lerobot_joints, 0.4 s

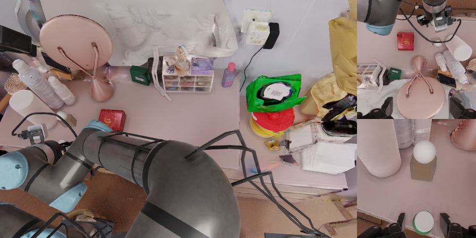R joints 155 -43 82 -150 -112 -135, 313 429 25, 48 13 -87, 26 -97 0, 56. L joints 72 -126 112 -102 -83 -15, 371 358 432, 47 -2 -88, 2 100 -1, 88. Camera 74 4 771, 43 5 -90, 6 -100 -3
{"right_j1.pos": 154.5, "right_j2.pos": -42.6, "right_j3.pos": 81.8, "right_j4.pos": -149.6, "right_j5.pos": -112.2, "right_j6.pos": -134.6, "right_grip.pos": 64, "left_j1.pos": 71.8, "left_j2.pos": -126.4, "left_j3.pos": 111.6, "left_j4.pos": -102.3, "left_j5.pos": -82.7, "left_j6.pos": -15.4, "left_grip.pos": 100}

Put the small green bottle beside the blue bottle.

{"right_j1.pos": 154.6, "right_j2.pos": -42.6, "right_j3.pos": 81.8, "right_j4.pos": -149.6, "right_j5.pos": -112.3, "right_j6.pos": -134.5, "right_grip.pos": 19, "left_j1.pos": 71.8, "left_j2.pos": -126.4, "left_j3.pos": 111.6, "left_j4.pos": -102.3, "left_j5.pos": -82.7, "left_j6.pos": -15.4, "left_grip.pos": 100}
